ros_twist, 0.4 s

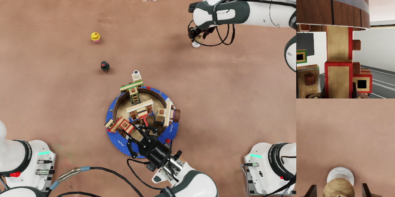R 628 -267 48, 0 0 -100, 31 -95 0, 66. L 100 76 217, 64 77 -1, -77 64 1, 32. Camera 0 1 849, 32 1 -95, 1 -100 0

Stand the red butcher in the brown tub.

right_twist: {linear: {x: -0.002, y: -0.002, z: -0.001}, angular: {x: 0.00, y: 0.00, z: 0.00}}
right_gripper: {position: 0.066}
left_twist: {linear: {x: -0.001, y: 0.001, z: -0.006}, angular: {x: 0.00, y: 0.00, z: 0.00}}
left_gripper: {position: 0.000}
